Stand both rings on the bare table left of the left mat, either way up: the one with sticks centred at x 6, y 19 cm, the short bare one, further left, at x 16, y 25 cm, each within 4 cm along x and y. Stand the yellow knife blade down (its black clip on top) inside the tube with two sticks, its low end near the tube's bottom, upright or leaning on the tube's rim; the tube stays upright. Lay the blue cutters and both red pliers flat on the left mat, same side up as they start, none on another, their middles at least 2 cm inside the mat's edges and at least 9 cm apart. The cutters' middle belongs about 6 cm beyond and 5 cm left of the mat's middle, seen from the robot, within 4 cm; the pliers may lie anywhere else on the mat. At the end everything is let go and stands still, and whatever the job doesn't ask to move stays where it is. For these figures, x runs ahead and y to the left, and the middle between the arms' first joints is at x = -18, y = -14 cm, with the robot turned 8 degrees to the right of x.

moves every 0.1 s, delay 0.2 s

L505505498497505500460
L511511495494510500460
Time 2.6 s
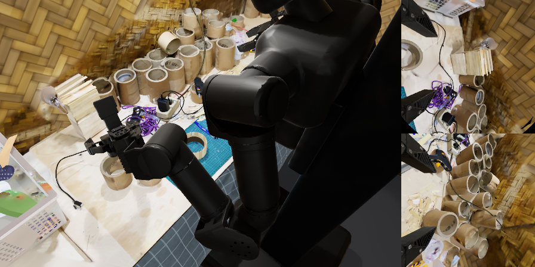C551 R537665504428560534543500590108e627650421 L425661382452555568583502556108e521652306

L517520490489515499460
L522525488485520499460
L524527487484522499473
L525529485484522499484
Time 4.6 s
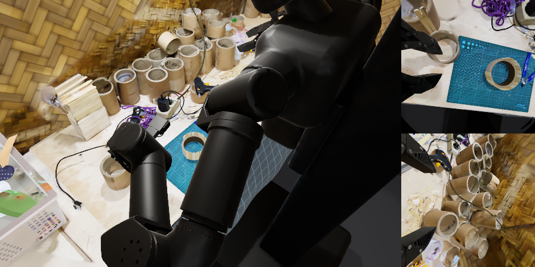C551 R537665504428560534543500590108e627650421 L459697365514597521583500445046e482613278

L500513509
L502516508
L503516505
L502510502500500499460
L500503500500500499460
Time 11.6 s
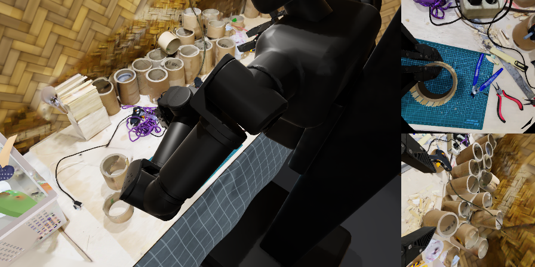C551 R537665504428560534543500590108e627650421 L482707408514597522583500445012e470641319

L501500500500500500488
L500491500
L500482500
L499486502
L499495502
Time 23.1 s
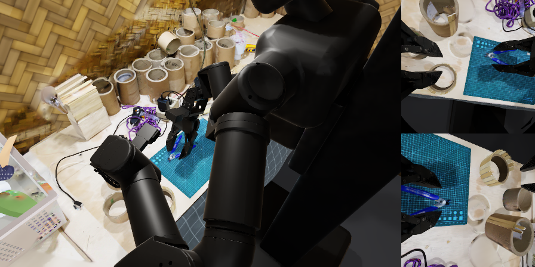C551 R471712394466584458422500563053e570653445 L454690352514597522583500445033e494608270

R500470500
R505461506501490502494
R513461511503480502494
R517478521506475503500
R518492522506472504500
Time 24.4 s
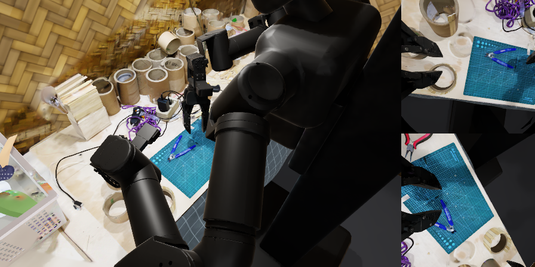C551 R493696410504590457406489468048e569630477 L454690352514597522583500445033e494608270

R521500523506472502500
R521501523506471502500
R520501522506471503500
R520500521506472503500
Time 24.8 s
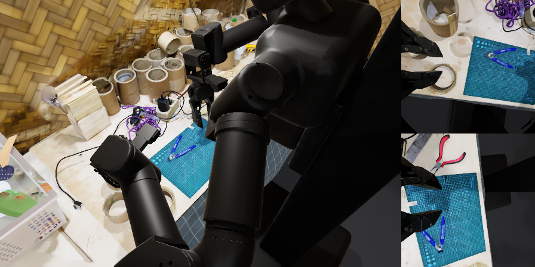C551 R503696418518593469428490431048e566624481 L454690352514597522583500445033e494608270

R520500520506471502500
R520500520506471502500
R519500519505472502500
R519500519505473502500e488481504
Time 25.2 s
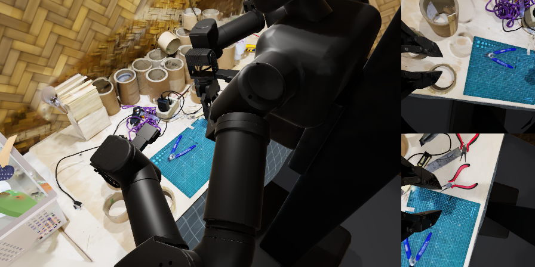C551 R513696426524596485464495407048e562619483 L454690352514597522583500445033e494608270

R514500514504480502500e489481505
R509498511504485501500
R504499506502492501500
hold
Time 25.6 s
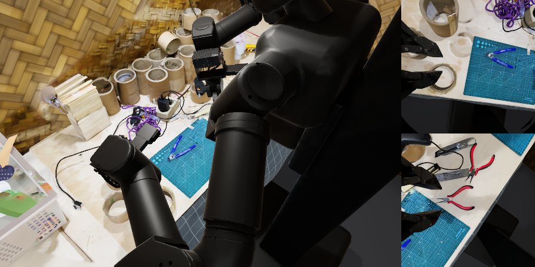C551 R519696432524597497491499400048e559614484 L454690352514597522583500445033e494608270

hold
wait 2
R504514499
R508528499
R512535499499499499500
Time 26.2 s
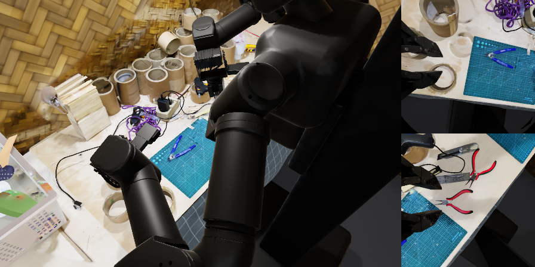C551 R519698433523597499496500400048e559615483 L454690352514597522583500445033e494608270

R511534499
R508526498
R507519497
R503510499500500499460
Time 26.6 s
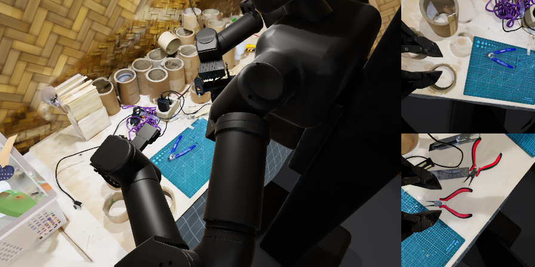C551 R523711433523597499497500400048e561620481 L454690352514597522583500445033e494608270

R502503499500500499460
R500500499500500500462
R500500500500500500476
R500500500500500500477
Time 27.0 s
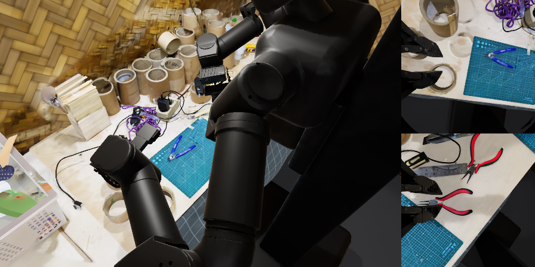C551 R524713433524597499497500400024e561622480 L454690352514597522583500445033e494608270

R500501500500500500477
R500491500
R500482500
R499487501
R499496501
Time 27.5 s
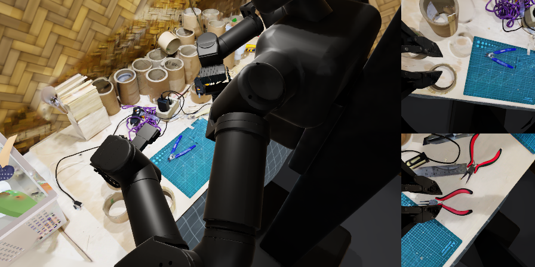C551 R524710432524597499497499400024e561621481 L454690352514597522583500445033e494608270

hold
hold
R493490499501503500490
R487480497501506500490
R467485492500515501490
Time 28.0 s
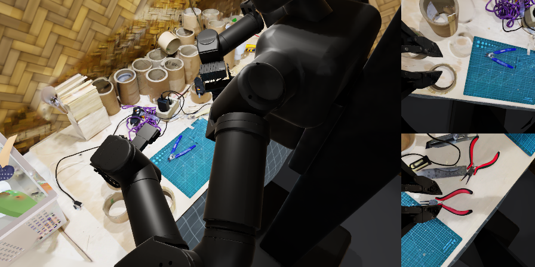C551 R523707432525597499495500400024e560619481 L454690352514597522583500445033e494608270

R451495487500523501490
R447499486500525500490
R448500485500524500490
R465512490500517500490
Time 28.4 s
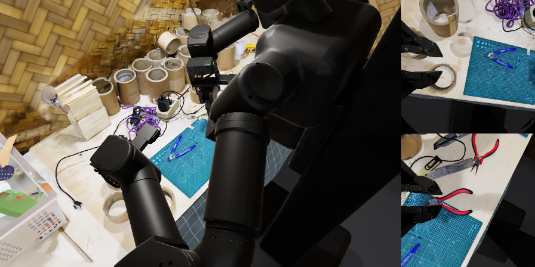C551 R507704428523597492467500406024e555619479 L454690352514597522583500445033e494608270

R482523494499508500490
R495523498500503500490
R500516498
R501508498500500500521
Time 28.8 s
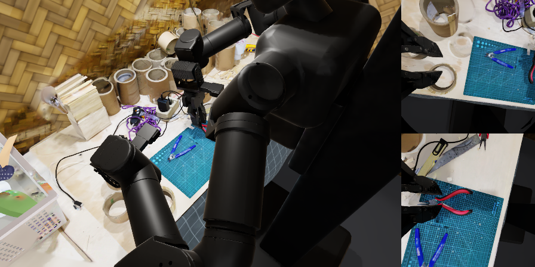C551 R497709426521597489453500412024e550621474 L454690352514597522583500445033e494608270

R500503499500500499521
R499501499499500500517
R500501499500500500506
hold
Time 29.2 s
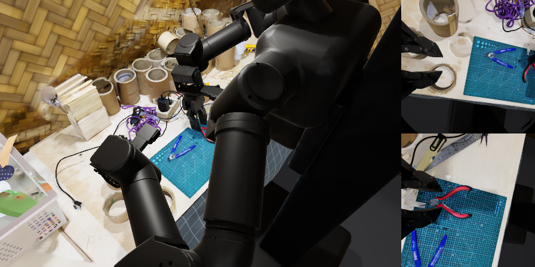C551 R497712425521597488452500412042e550623472 L454690352514597522583500445033e494608270

hold
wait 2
R500486500
R500472500
R507462507499509501507
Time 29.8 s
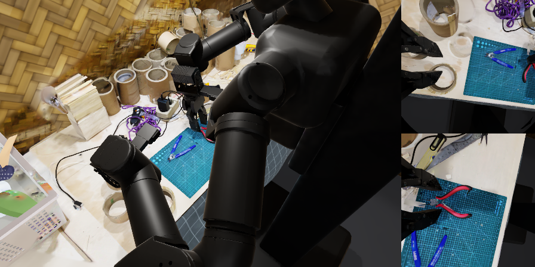C551 R498711425522597489452501412043e552622474 L454690352514597522583500445033e494608270

R516460513498518501507
R526476519498524500505
R530492518498527500500
R534500518498528499500
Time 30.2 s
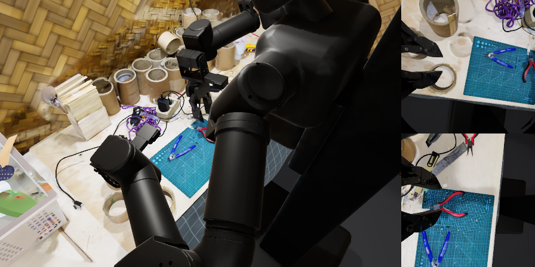C551 R502698429519597484438499422049e561619481 L454690352514597522583500445033e494608270

R534499518498528499500
R533499519498528500500
R533499518497528500500
R534499518497529499500
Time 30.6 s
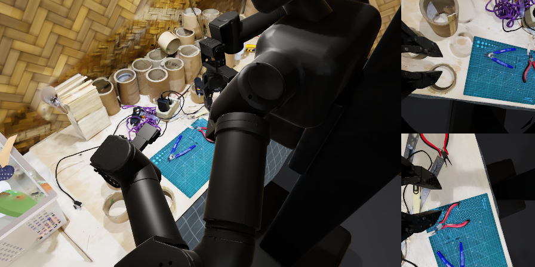C551 R514697436511596475412498453049e585618489 L454690352514597522583500445033e494608270

R533499519498529499500
R534499519498528499500
R534500519498528499500
R534500520498528499500
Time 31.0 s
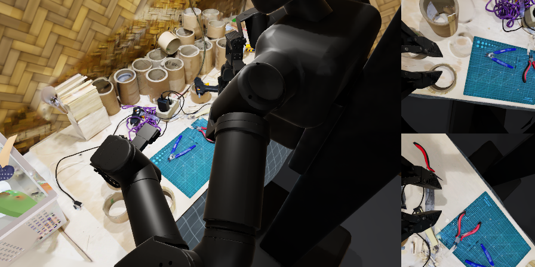C551 R528697445498595469400497499049e610610490 L454690352514597522583500445033e494608270

R534499520498528499500
R533499520499527498500
R532500519499526498500
R524500514499519499500
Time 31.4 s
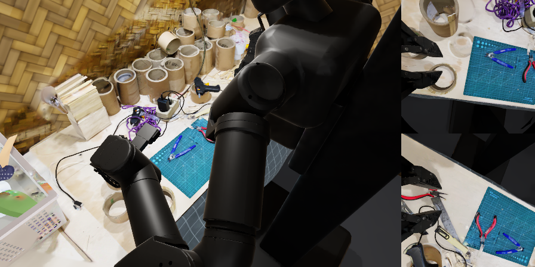C551 R541697452486594470408499540049e626599487 L454690352514597522583500445033e494608270

R517500511500513499500
R507499505500506500500
R503500502
hold
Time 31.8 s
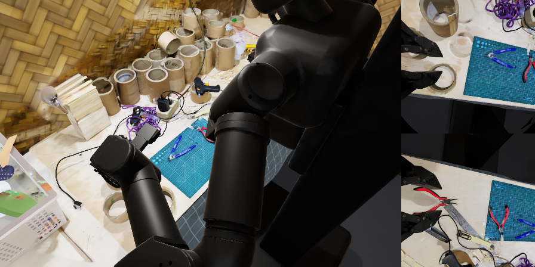C551 R548697457480594472418500557049e633591484 L454690352514597522583500445033e494608270

hold
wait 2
R497514497
R495527494
R495533489
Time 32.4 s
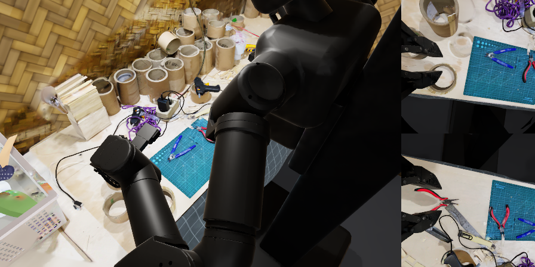C551 R548698457480594473418499557049e633593485 L454690352514597522583500445033e494608270

R495533490
R496526491
R497519493
R498509497500500500460
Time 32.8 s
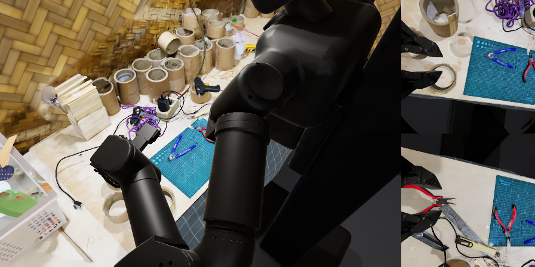C551 R545710453480594472418500557049e629600486 L454690352514597522583500445033e494608270

R499503499500500500460
R499500500500500500460
R499500500500500500474
R499500500500500500474
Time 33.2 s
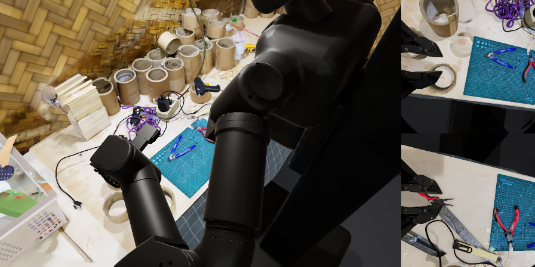C551 R545713452480594472418500557027e627603486 L454690352514597522583500445033e494608270

R499500500500500500474
R499491500
R499482500
R499486501
R499495502
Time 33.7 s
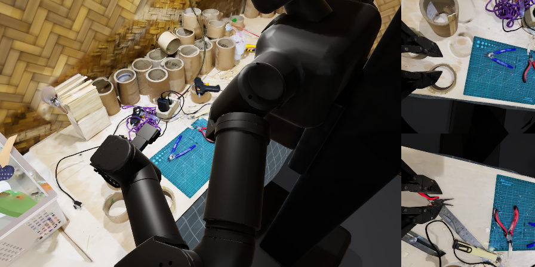C551 R545711452480594472418500557027e627603486 L454690352514597522583500445033e494608270

hold
hold
R497489494
R493479488500499500490
R481483469500496501490
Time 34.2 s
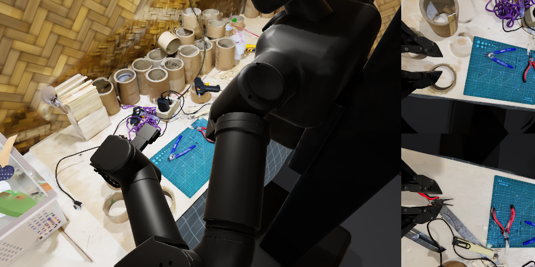C551 R545708452481594472418500558027e626603486 L454690352514597522583500445033e494608270

R471493453500494501490
R467497439498492501490
R467497439499492501490
R468497439499493501490e444553486
